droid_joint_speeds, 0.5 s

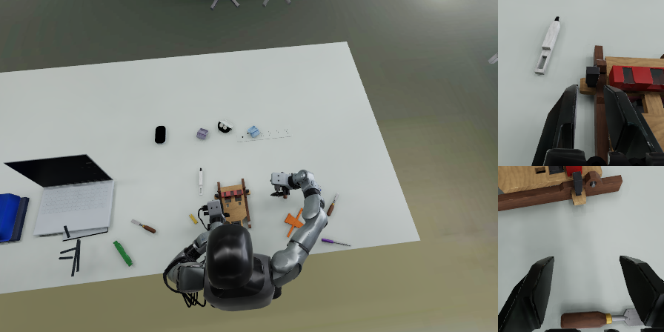R joints -86 -58 111 47 73 -25 67, 325 -158 73, 5 67 -74, 99 -11 -3, 59. L joints -21 33 -41 -33 -54 25 70, 284 89 62, 87 7 -49, 8 -100 1, 22. Camera 24 -35 1083, 38 -3 -93, -7 -100 0

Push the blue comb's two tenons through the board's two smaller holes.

[-0.04, -0.32, 0.06, -0.18, 0.11, 0.37, -0.21, 0.27, 0.00, 0.01, 0.00, 0.01, 0.00, -0.01, -0.01, 0.72]
